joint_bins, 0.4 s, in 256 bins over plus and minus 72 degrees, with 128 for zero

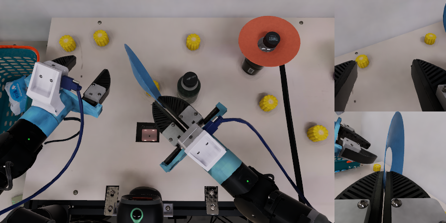R joints 53 64 -25 19 -30 -28, 251 -12 392, 71 70 -9, 70 -68 22, 2. L joints -21 64 -34 56 -2 -50, 349 159 353, 85 -33 -40, -40 -91 -8, 69. Camera 110 -29 841, 27 1 -96, 1 -100 -1

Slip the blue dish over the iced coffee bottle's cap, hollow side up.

117 124 130 118 137 75 0 140 155 100 66 153 192 190
